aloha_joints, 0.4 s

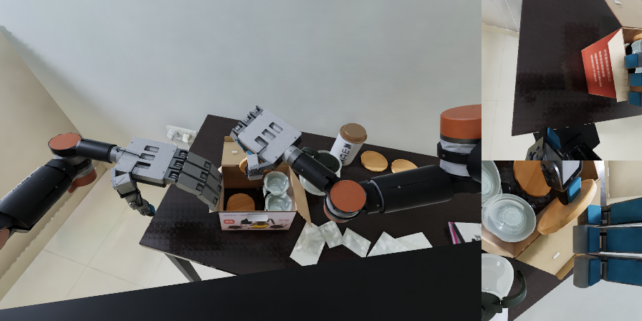R joints -32 84 -12 -86 135 -55 -88, 534 -89 164, 24 -13 -96, -97 -6 -23, 0, tips -99 -71 132, -83 -86 116, -49 -86 89, -26 -103 87. L joints -137 -84 -56 38 -113 -92 -77, 440 140 132, -1 -1 -100, 21 -98 1, 136, tips -103 40 146, -152 197 132, -124 217 129, -89 225 131. Torso joints 505. Base. Head -8 52. Camera 129 -9 682, 61 -8 -79, -13 -99 0
[-2.386, -1.458, -0.971, 0.668, -1.977, -1.606, -1.351, 0.94, -0.103, 0.040, 0.146, -0.152, 0.197, 0.132, -0.124, 0.217, 0.129, -0.089, 0.225, 0.131, -0.565, 1.460, -0.210, -1.507, 2.354, -0.956, -1.540, 0.00, -0.099, -0.071, 0.132, -0.083, -0.086, 0.116, -0.049, -0.086, 0.089, -0.026, -0.103, 0.087, 0.505, 0.000, 0.000, 0.000, -0.139, 0.905]

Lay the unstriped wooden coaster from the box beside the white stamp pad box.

[-2.386, -1.458, -0.971, 0.668, -1.977, -1.606, -1.351, 0.93, -0.103, 0.040, 0.146, -0.152, 0.198, 0.132, -0.124, 0.218, 0.129, -0.089, 0.225, 0.132, -0.466, 1.454, -0.176, -1.644, 2.598, -1.003, -1.649, 0.00, -0.099, -0.071, 0.132, -0.083, -0.086, 0.117, -0.049, -0.086, 0.089, -0.026, -0.103, 0.086, 0.505, 0.000, 0.000, -0.001, -0.137, 0.904]
